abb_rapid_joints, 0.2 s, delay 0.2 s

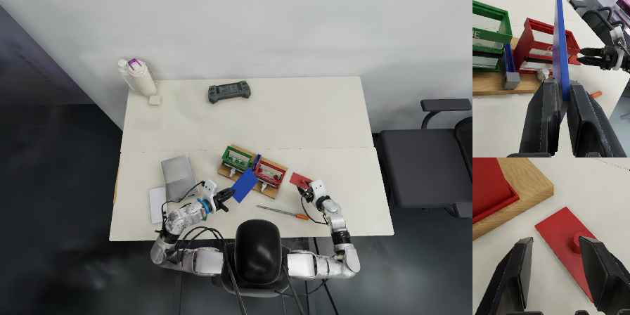R joints -7 -62 5 -3 52 20 26, 301 -216 53, 69 45 -56, 53 -85 -3, 36. L joints -11 60 19 -39 -112 53 14, 241 76 188, 55 -75 -37, -57 -66 49, 5. Camera 36 51 1104, 34 2 -94, 3 -100 -1
T_ROB_R: MoveAbsJ [-6.6,-61.5,5.2,-3.0,52.0,19.9,25.9], vmax, fine, tool0;
T_ROB_R: g_MoveTo 35.6;
T_ROB_L: MoveAbsJ [-10.6,60.2,18.9,-39.3,-112.1,53.3,13.9], vmax, fine, tool0;
T_ROB_L: g_MoveTo 5.0;

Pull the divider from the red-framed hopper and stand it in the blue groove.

T_ROB_R: MoveAbsJ [-4.0,-59.0,3.2,-4.5,53.4,22.5,14.9], vmax, fine, tool0;
T_ROB_R: g_MoveTo 35.2;
T_ROB_L: MoveAbsJ [-30.8,69.0,8.9,-39.5,-110.4,51.8,22.7], vmax, fine, tool0;
T_ROB_L: g_MoveTo 0.0;
